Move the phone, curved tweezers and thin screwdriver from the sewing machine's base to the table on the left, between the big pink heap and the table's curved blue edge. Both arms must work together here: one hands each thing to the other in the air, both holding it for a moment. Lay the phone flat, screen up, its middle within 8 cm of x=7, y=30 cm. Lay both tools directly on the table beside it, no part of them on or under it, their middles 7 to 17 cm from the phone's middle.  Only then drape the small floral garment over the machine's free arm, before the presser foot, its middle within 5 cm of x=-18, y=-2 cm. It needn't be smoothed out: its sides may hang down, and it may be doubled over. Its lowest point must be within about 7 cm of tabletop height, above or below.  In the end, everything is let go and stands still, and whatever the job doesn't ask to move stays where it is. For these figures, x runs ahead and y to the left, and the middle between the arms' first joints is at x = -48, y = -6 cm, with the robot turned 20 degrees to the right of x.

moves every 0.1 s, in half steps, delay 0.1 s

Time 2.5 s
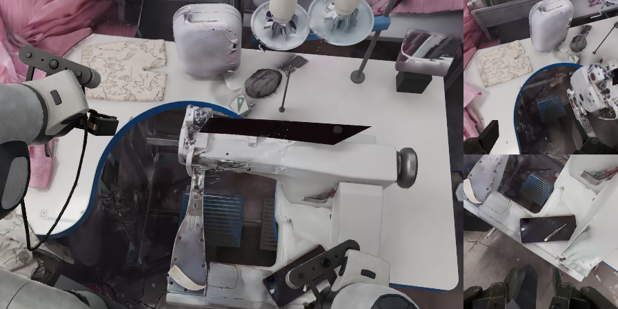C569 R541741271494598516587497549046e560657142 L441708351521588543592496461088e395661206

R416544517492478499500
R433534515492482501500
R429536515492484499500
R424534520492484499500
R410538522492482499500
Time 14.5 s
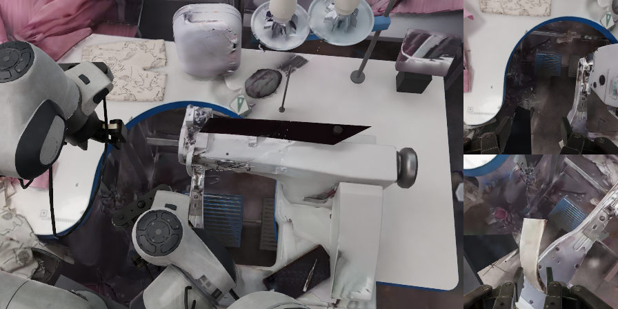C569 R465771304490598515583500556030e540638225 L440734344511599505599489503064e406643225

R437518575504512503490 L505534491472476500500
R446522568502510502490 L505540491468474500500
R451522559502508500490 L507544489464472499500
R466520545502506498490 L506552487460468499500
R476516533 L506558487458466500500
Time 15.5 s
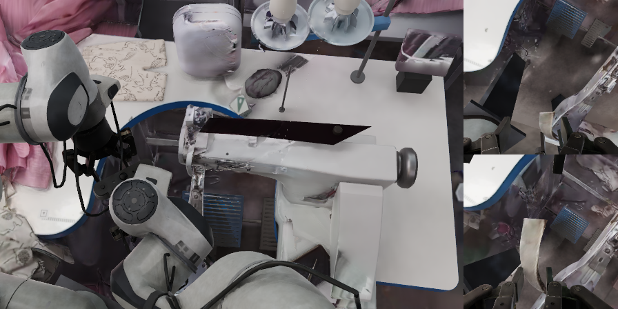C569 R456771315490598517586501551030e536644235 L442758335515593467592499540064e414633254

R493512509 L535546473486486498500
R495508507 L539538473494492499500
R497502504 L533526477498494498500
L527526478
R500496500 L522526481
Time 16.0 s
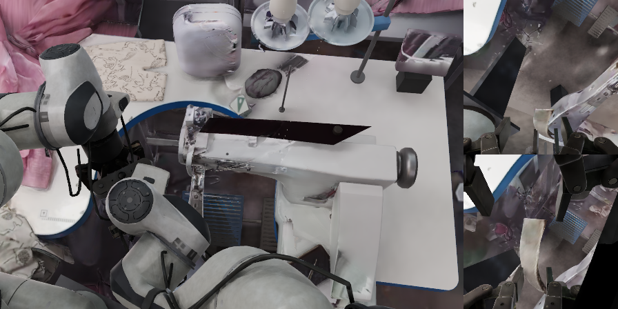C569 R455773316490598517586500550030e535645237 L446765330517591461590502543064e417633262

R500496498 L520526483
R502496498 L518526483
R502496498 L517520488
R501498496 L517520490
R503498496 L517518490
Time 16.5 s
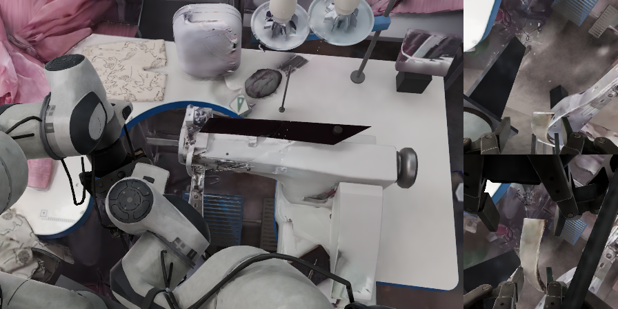C569 R455773317490598517586500550030e535645237 L446769328517591462590502544064e417633262

R503498496 L519520489
R503498496 L519522489
R503498496 L517516490
R503498496 L515512492
R503498496 L515506494
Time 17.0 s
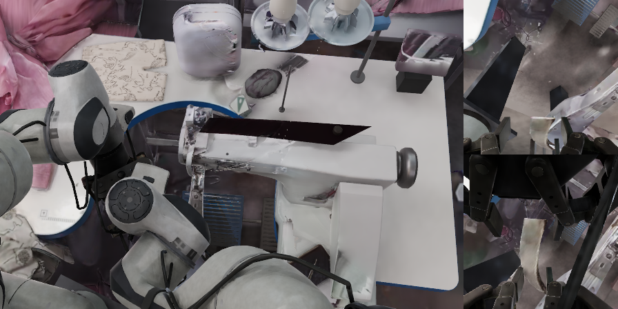C569 R455773317490598517586500550030e535645237 L447772327517591461590502544064e417633263

R503498496 L514504496
R503498496 L514504496
R504498497 L514504496502498498460
R504496497 L512504496502498498460
R502496498 L508502497500498498460
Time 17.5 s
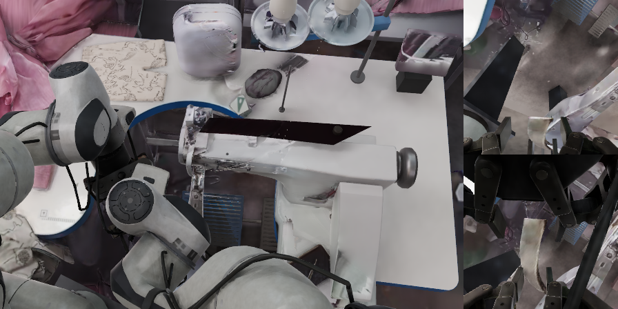C569 R455773316490598517586500550030e535645237 L448772327518591462589502545047e417633264

R502496500 L504500497500500500460
R502496502 L498500498500500500467
R502496502 L498498498500500500468
R502496502 L498498498500500500468
R502496502
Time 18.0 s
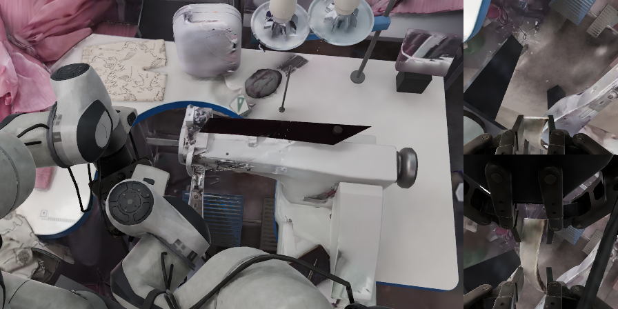C569 R455773316490598517586500550030e535645237 L449772327518591462589501546032e417633264

R502496502
R502496502
R502496502
R502496502
R502496502
R502496502
R502496502
R502496502
R502496502
R502496502
R503496504
R501496504502500500522
R501498504500500500522
R501498504500500500522
R500502500500500500514
R499514494 L496500503
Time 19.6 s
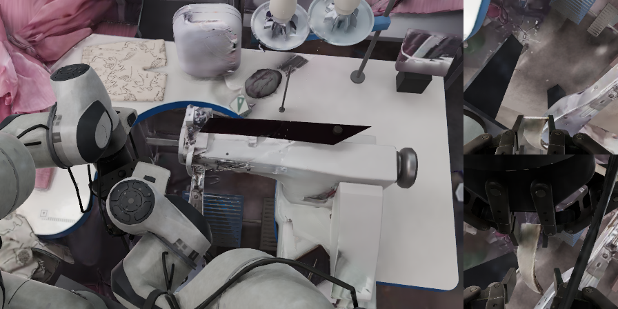C569 R455770318489598519587500550052e535644236 L449772326518590462589501546032e417633263

R496522488 L497498504
R497522490 L497498504
R493518495 L497498504
R490514497 L497498504
R488510502 L497498504
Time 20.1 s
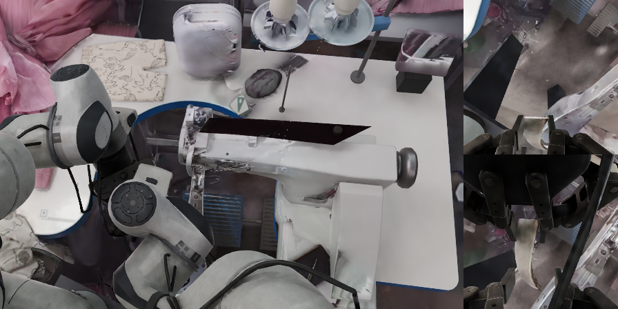C569 R456772316490598518587499550052e535644235 L449772326518591462589501546032e417633263

R488508504 L497498504
R491504505 L498498502
R505492489 L483496522500504500490
R520482471 L467494541500506500490
R546478453498506502476 L450500545496516501490
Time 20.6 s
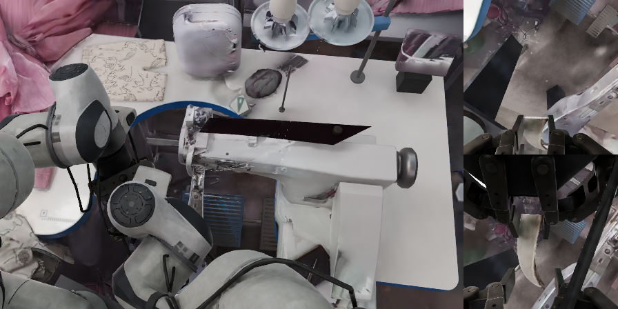C569 R456773315490598517586500550052e536643235 L448772328519591463589500546032e417633264

R572476438498512500476 L439508538492526501490
R586470434498516500478 L441518528490530501490
R603472440496524501493 L446526519488534502490
R610476445496530501500 L447528511486536502490
R608482451496532501500 L450526507486536502490
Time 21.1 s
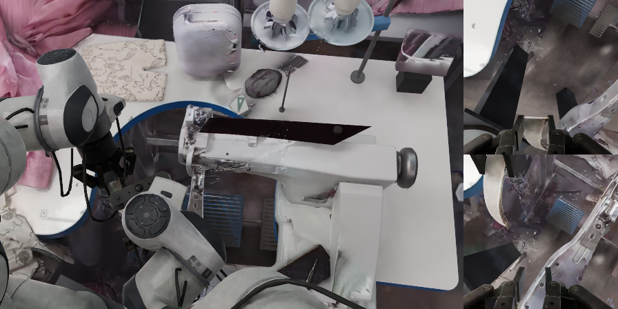C569 R467772307493599514591501542028e539640228 L437773334513591460595500531032e417633270

R611488453494534499500 L448526507486536502490
R611490455494536499500 L446526507488538502490
R607492457494536499500 L448524507488536502490
R611490457494538499500 L448524507488536502490
R613488455494538499500 L446524507488536502490
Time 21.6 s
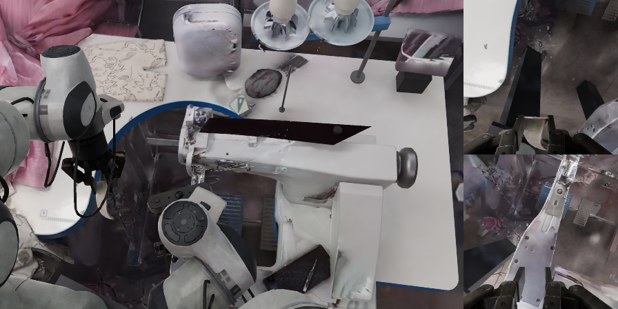C569 R484774302496599510597501524028e543636220 L429776335504589455599501511032e418634277

R613486453494538499500 L446524507488536502490
R613486453494538499500 L446524505486536500490
R613484453496538499500 L446526505486536500490
R611484455496536499500 L446528507488536502490
R611484455496536501500 L444538507488536502490
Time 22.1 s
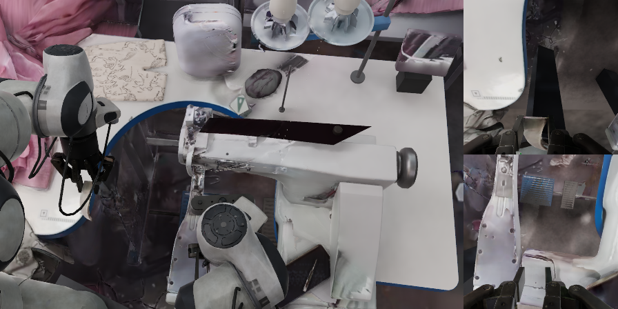C569 R502775297500600506600500503028e547634213 L419780336494588452599501490032e419635283

R611484455496536501500 L443548508488536502490
R609484455498534502500 L443556510490536501490
R607482453498534502500 L449570511490530501490
R607482451498534502500 L459580510492522501490
R605482452498534502500 L465584509492518501490
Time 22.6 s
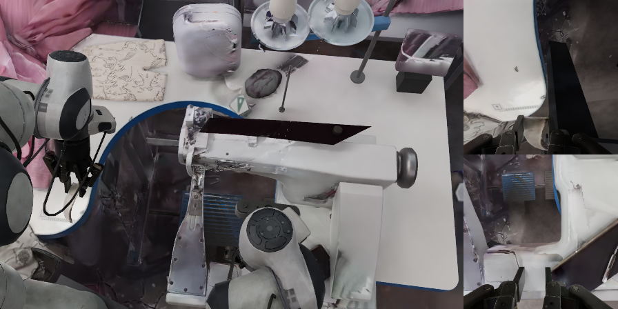C569 R520775293501600502599499484028e551633205 L410788336485586451596500472032e419638291

R605486454498536502500 L471578508494514501490
R603490454499536504500 L477568507494510501490
R597492455501534504500 L483556508496508501490
R568492463501524504500 L487540508496506501490
R550504469501518504500 L489526506496506501490
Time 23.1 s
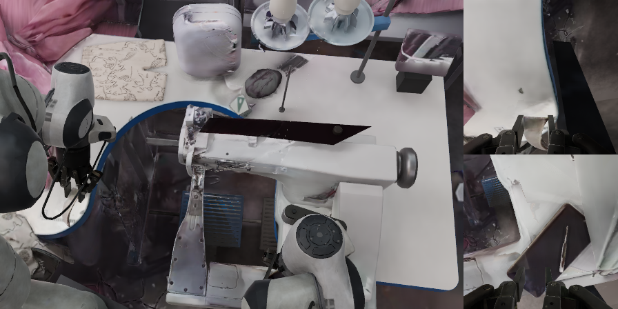C569 R538776288501600499594499466028e553633200 L407798337484585450595500469032e420641300

R537514475502514502500 L491516505496506501490
R533522477502512502500 L493512505498506500490
R530524482503510504500 L492510503498506500490
R528526486503510504500 L492512501498506500490
R521520489502508502500 L494512501
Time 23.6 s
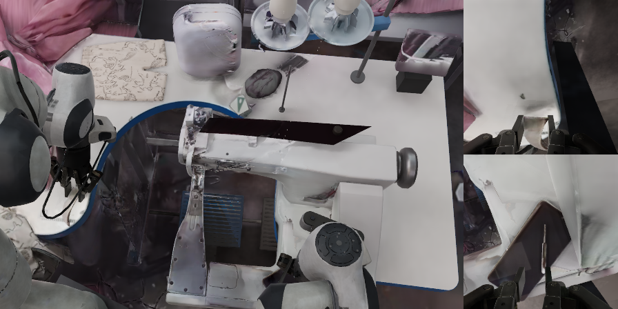C569 R543779286501600499592499461028e554633199 L407799337483585450595500468032e420643302

R515522492502506502500 L496510501
R511522494 L498508500
R511524494
R513526494
R513528494
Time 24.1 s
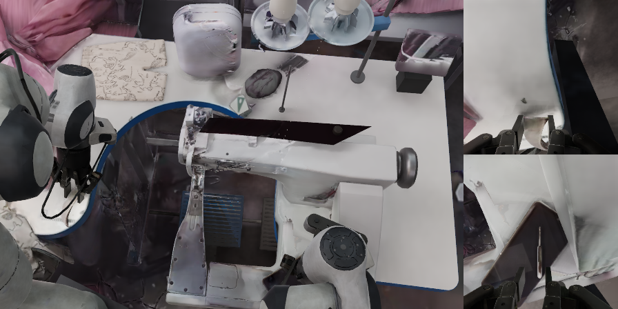C569 R544782286501600500592499460028e554633202 L406801337483585450594499467032e421643304

R513524492 L500496500
R513516492 L502496500
R511510492
R511506492
R511504494
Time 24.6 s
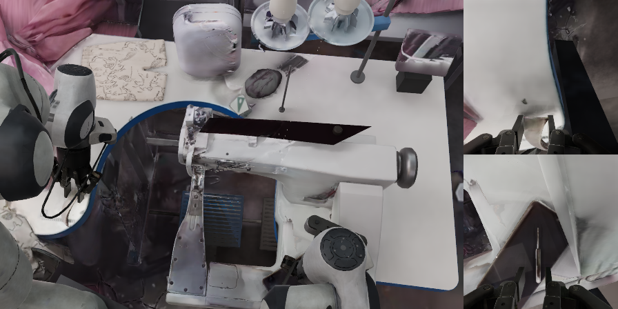C569 R545784286500600499592499460028e554633205 L406801337482585450594500466032e421644304

R511504494
R509504493
R507502493
R503500496
hold
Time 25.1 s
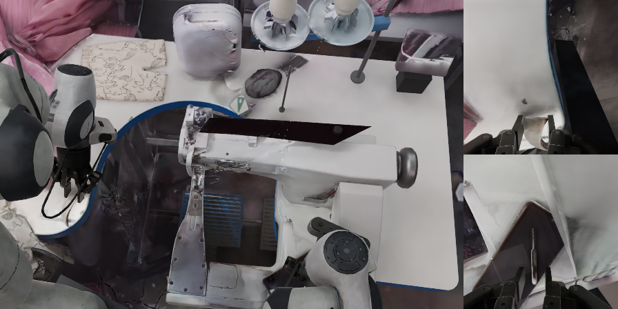C569 R546785285500600500591500459028e554633205 L406801337482585450594500466032e421644304

hold
R498496500
hold
hold
hold
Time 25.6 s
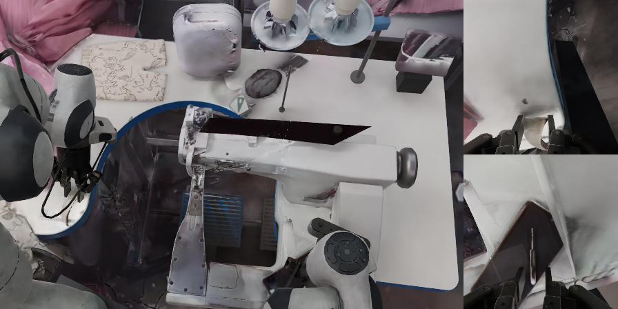C569 R546785285500600500591500459028e554633205 L406800338483585450594500466032e421643304

L501498496
L501500496
L499500496
L499500496
L499500496
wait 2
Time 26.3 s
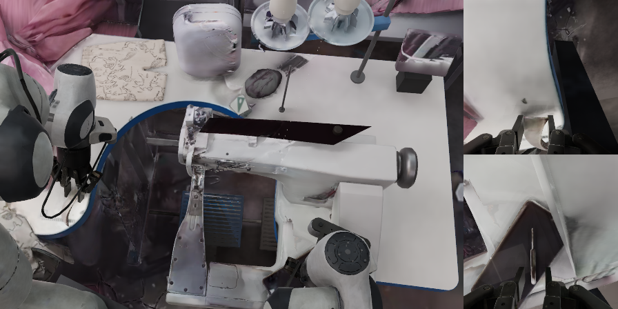C569 R546785285500600500591500459028e554633205 L406800337483585450594500466032e421643304

hold
hold
hold
hold
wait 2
R497508494 L500500500500500500515
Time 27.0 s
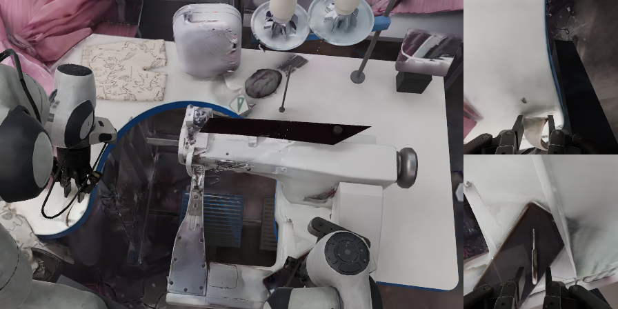C569 R546784286500600501591500459028e554633204 L406800337483585450594500466032e421643304

R493514493 L500500500500500500515
R491518491 L500500500500500500515
R491518495 L500500500500500500509
R492522499
R494524503
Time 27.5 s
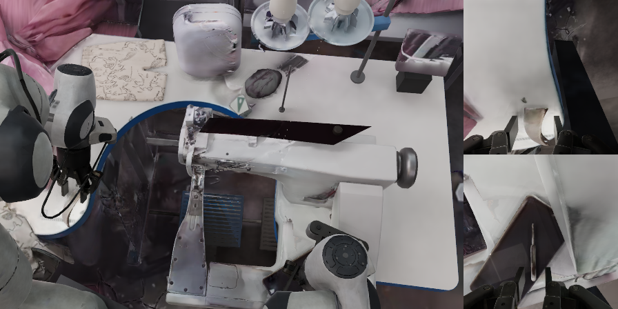C569 R546785284500600500592500460028e553633204 L406800337483585450594500466047e421643304

R495528505
R495526505
R495524507
R493524507
R493522507
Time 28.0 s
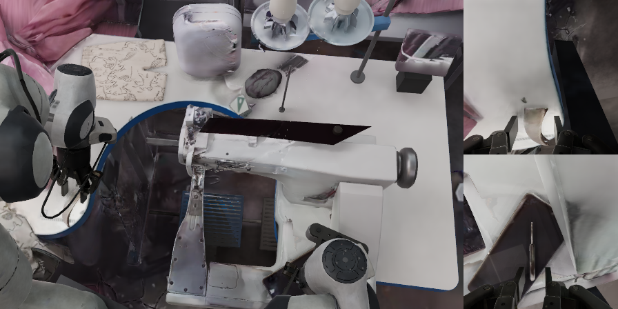C569 R546786283500600501592500460028e553633205 L406800337483585450594500466047e421643304

R493522507
R493522507
R495522507
R495518505
R495512505
R497504506
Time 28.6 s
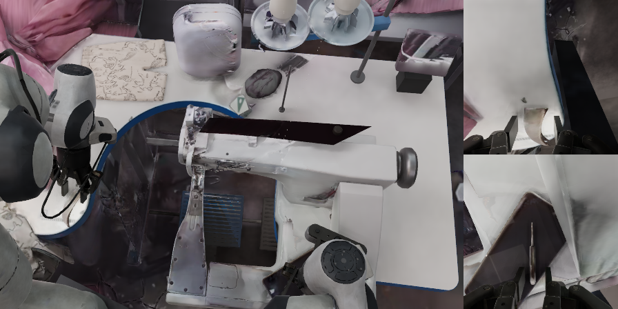C569 R545789284500600501591500459028e553633208 L406800337483585450594500466047e421643304

R497500504
hold
hold
hold
hold
R501498496498498500472
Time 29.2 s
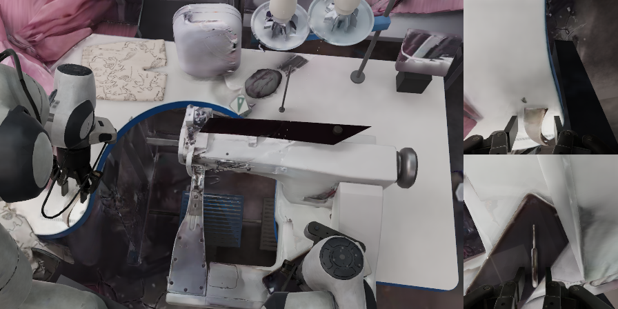C569 R545789285500600501591500459028e553633210 L406800337483585450594500466047e421643304

R501498496498498500472
R501498496498498500473
R501498496498498500489
R504498497498498500494
R504498497498498500494
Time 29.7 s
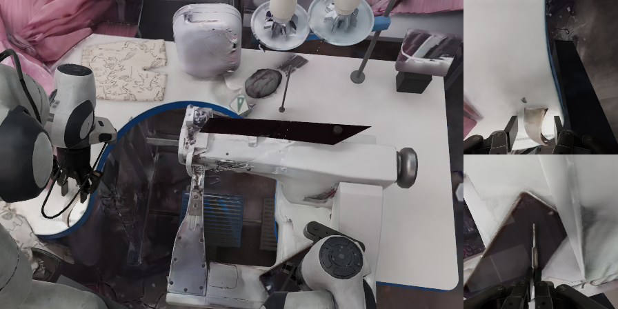C569 R545789285500600500591500459006e553633210 L406800337483585450594500466047e421643304

R504498497500500500494
R504498497
R504498499
R504498499
R504498499
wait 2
R494468497 L503470508
R485436496500498500494 L506438513
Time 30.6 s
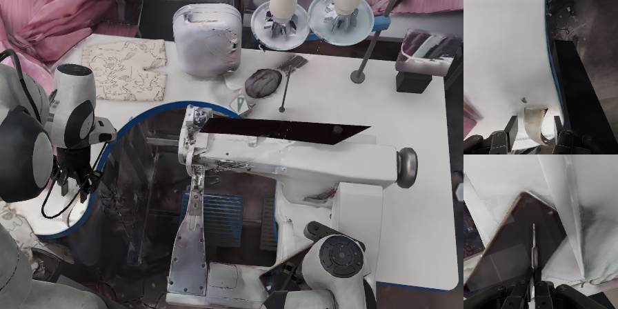C569 R545789284500600499591500459006e553633208 L406800337483585450594499466047e420642302

R448412505502488500494 L515400522500494502500
R414392520508478501494 L524372531502488502500
R395410528512472500494 L536386525506480499488
R391436527512470500494 L549410516508472499488
R396464524510472501494 L557438504506466497489
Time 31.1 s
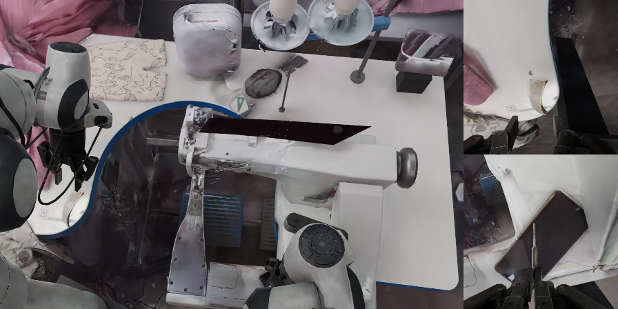C569 R532777287501600501596500472006e553633200 L408781340484585450596501472035e419638292

R426482518506480501494 L550466499504472497500
R427490524504480501494 L550478497502472498500
R419494529504478501494 L554480495502470498500
R404498535504474501494 L560478494504466497500
R420500533502478502494 L552480497504474497500
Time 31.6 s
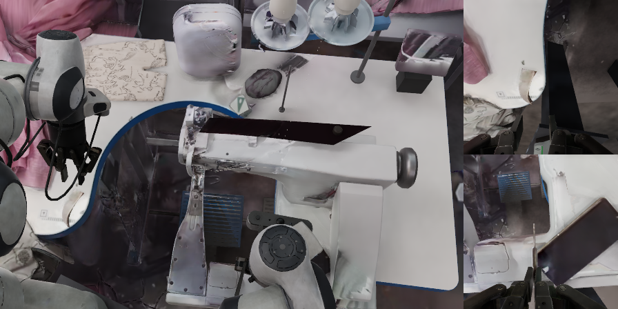C569 R518774289501600504599500486006e551633200 L414775340492586450599502488035e418635284

R416504535504476501494 L554476495504472497500
R414504538506474501494 L558472494503470496500
R405502541508470501494 L561470492505466495500
R420502535506476501494 L554476495503472496500
R416502535506474501494 L556474493504472497500
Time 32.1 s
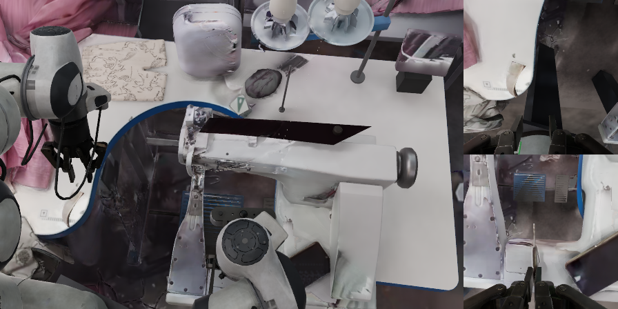C569 R503773292499600506600501502006e548633206 L420770339500587451600503504035e418634279

R412500538508472501494 L557474492504470497500
R401500542510470503494 L564470494506466497500
R416500533508476503494 L556476495503474496500
R412502534508474503494 L556474495503472496500
R408500535511472505494 L558472494503470496500
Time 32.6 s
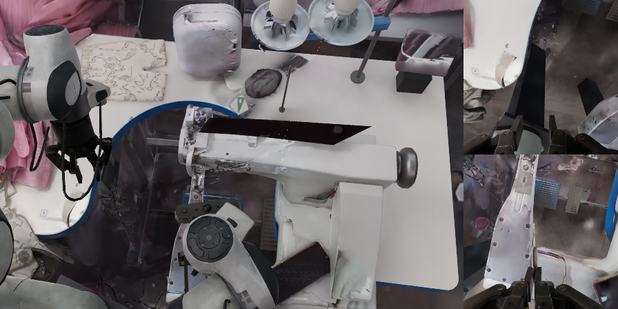C569 R490773296498599510598500517006e545635213 L425766338506589454598503519035e417633273

R396498538513468504494 L564470494505466495500
R413500530509476505494 L556474495503474496500
R412500534509476505494 L559476492505472495500
R407500541509474505494 L565478489505470495500
R397498546511470505494 L571478486505466495500
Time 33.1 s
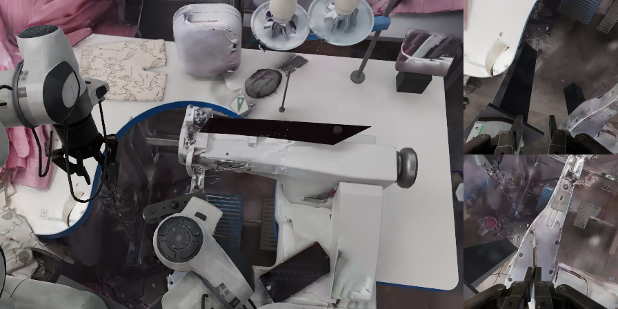C569 R477773301495599515594500533006e542637220 L432762336513590458594503535035e416633266

R412500538509478505494 L561482490505474495500
R414500548505480505494 L566496483505476495500
R415500560505482505494 L573508476505474495500
R416500566505482505494 L577516474505474495500
R422500567503484504494 L571524470505480495500
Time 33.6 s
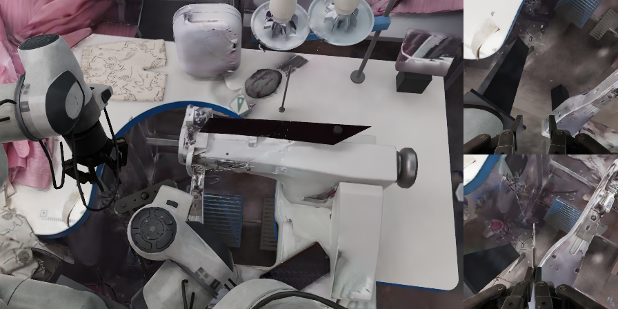C569 R464772308491598518589500545006e539640229 L440762332519590461588502548035e416633260

R432504562500486502494 L561526474505486495500
R448502549500490502494 L548518483503490496500
R462500535502492502494 L541520488503492496500
R475498522 L538520495503492496500
R482496513 L536522497503492496500
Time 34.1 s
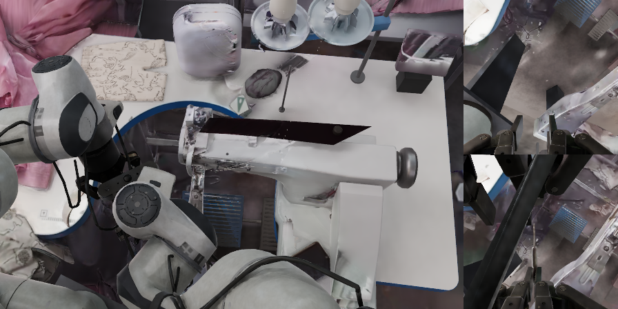C569 R457774315490598517587501550006e537644236 L445767327519591463587502550035e416633257

R483492508 L536522499501494496500
R483492508 L534516501501494494500
R485494506 L533516504501494494500
R485492508 L533518502501494494500
R487492508 L534522499499494494500
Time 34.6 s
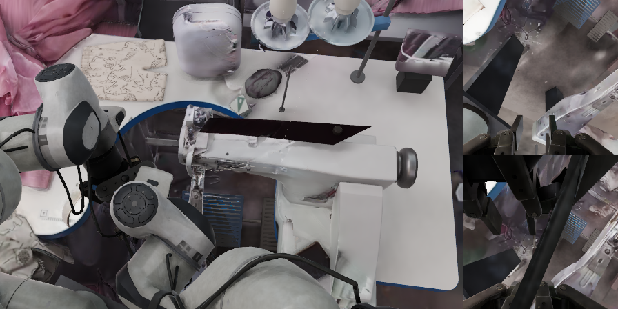C569 R457774315490598517586500551006e536644237 L445769326520591464586501551035e416633257

R489490508 L536526495499494494500
R489488508 L536524495497496494500
R489486508 L536522495497496494500
R489486506 L536518495497496494500
R491486505 L537518493495496495500
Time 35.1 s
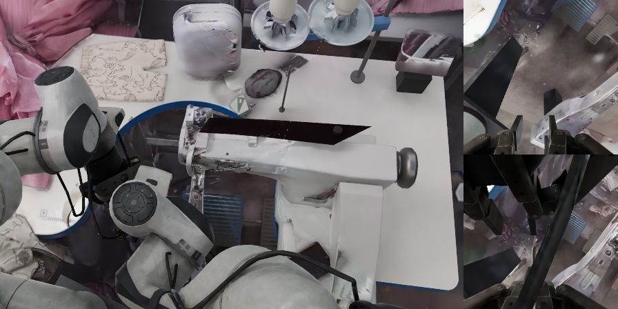C569 R456774316490598517586500551006e536645238 L445770326520592466586501551035e416633257

R490488503 L537518491495496495500
R490488503 L537518491495498495465
R492490503 L537518491495498495465
R492490503 L537518491495498495467
R501492506 L533518488493498495482
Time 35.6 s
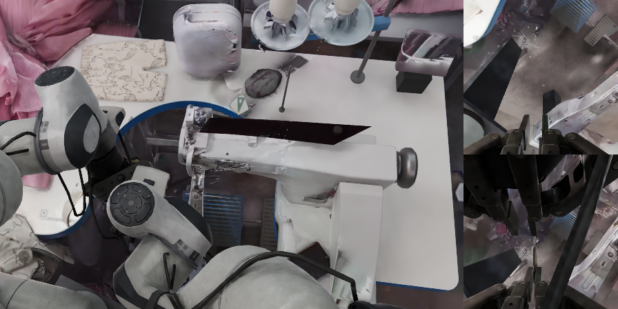C569 R454773316489598518585501552006e536645238 L447770326521592466586500552003e416633258

R510502503 L524516495496498497500
R516506498 L513512504
R514506496 L505506505
R512504496 L503502506
R510504497 L503500508
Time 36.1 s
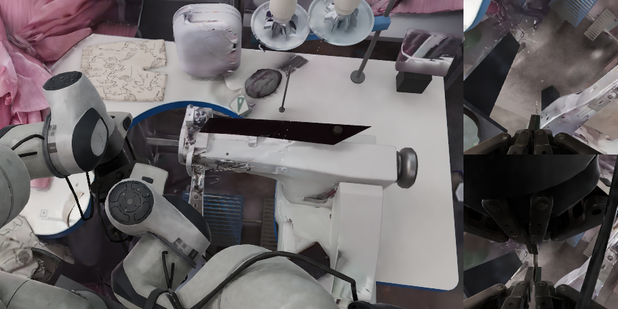C569 R454772317489598518586501551006e536645238 L450773324522591464585500552000e416633260

R510502497 L501498508
R508502497 L501498508
R508502497 L499498506
R505502495 L499498506
R505502495 L499498504
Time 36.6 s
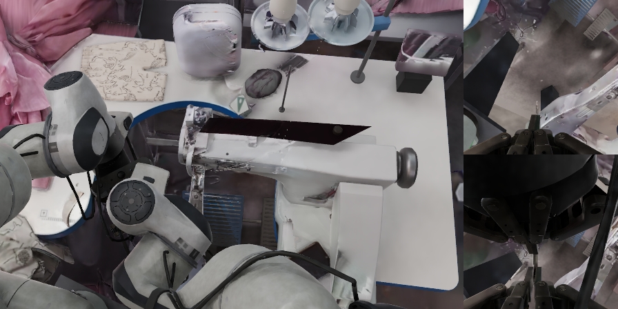C569 R454773317489598518586501551006e536645238 L450773325522591464585500552000e416633260

R505502493 L499498504
R503500494 L499496504
R503500494 L499496504
R503500494 L499496504
R503500494 L501496504
